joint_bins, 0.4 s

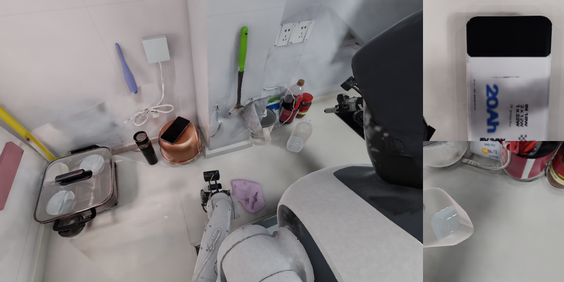R joints -78 -44 124 -105 -22 -28 79, 455 -449 488, 75 31 -58, 38 -92 -1, 121. L joints 103 -58 -69 -129 72 23 -60, 316 198 243, 55 -10 -83, -18 -98 -1, 120. Camera 18 320 1071, 58 -20 -79, -34 -94 -1

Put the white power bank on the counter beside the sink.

128 128 128 128 128 128 128 255 132 127 129 133 127 127 133 255
